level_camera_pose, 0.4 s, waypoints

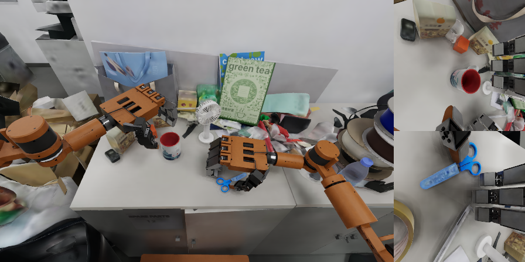R 122 650 371, 0 100 -1, 54 -1 -84, 43, tips -133 -52 133, -152 -109 125, -118 -128 126, -97 -155 115. L -142 493 450, -3 99 -11, -10 10 99, 92, tips -133 47 138, -185 152 124, -160 181 123, -132 205 111. Base. Head 0 46. Camera 664, 1 72 69, 100 -1 0
R531663343500600499554499416043t500500500i500500500m500500500r500500500 L464623362497599489490510599092t500500500i500500500m500500500r500500500 B500500500 E500500

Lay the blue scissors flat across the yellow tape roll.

R530659342500600499554499416043i507504504m500500501 L465623362497599489490510599092r499501500
